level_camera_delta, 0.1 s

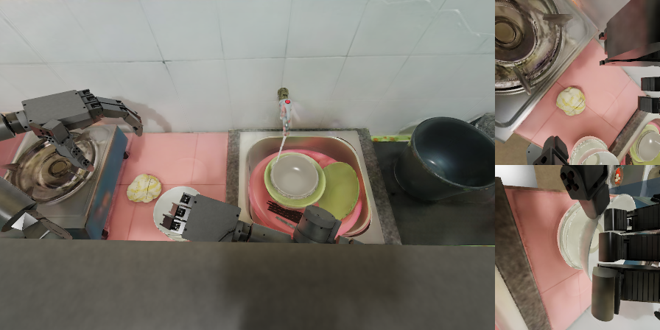R -158 594 154, -39 91 15, 64 39 -66, 0, tips -61 -83 121, -59 -91 115, -31 -90 87, -6 -90 64. L -368 489 330, 9 94 -34, 42 27 87, 123, tips -62 50 146, -92 188 127, -71 215 121, -11 105 32. Base. Head 0 60. Camera 700, -2 87 48, 100 2 0

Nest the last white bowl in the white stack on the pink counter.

R501518500501500501500t500501501i500500500m500500500r500500500 L500500500500500500501t500500500i500500500m500500500r500500500 B500500500 E500499
